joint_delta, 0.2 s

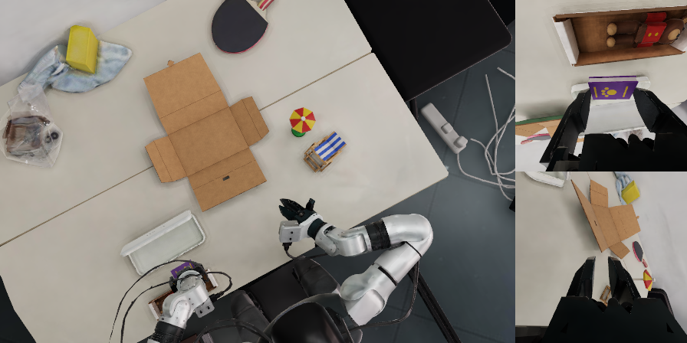R joints -45 -84 47 -58 61 47 -35, 266 -107 124, 80 31 -51, 59 -48 64, 18. L joints -79 86 -75 -28 35 -34 -63, 245 193 78, 31 14 -94, 0 99 15, 58. Camera 223 -8 1354, 12 -7 -99, -50 -87 0

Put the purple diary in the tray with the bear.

R512481470539712527316504 L552547484317526621428494
